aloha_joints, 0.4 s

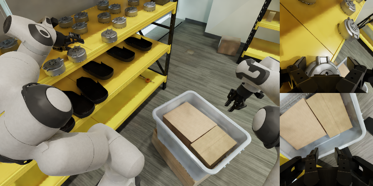R joints 6 37 8 -83 13 107 13, 635 -51 162, -26 24 -94, -77 -64 5, 35. L joints -4 -37 65 -121 -14 129 -19, 287 737 462, 77 -1 -64, 44 -73 53, 85. Camera -202 -15 959, 57 40 -72, 58 -82 -1
[-0.077, -0.645, 1.130, -2.111, -0.236, 2.245, -0.332, 1.00, 0.103, 0.642, 0.136, -1.448, 0.219, 1.873, 0.229, 0.42]

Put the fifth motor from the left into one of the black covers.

[-0.006, -0.632, 1.007, -2.092, -0.219, 2.236, -0.397, 1.00, 0.103, 0.642, 0.136, -1.448, 0.219, 1.873, 0.229, 0.42]
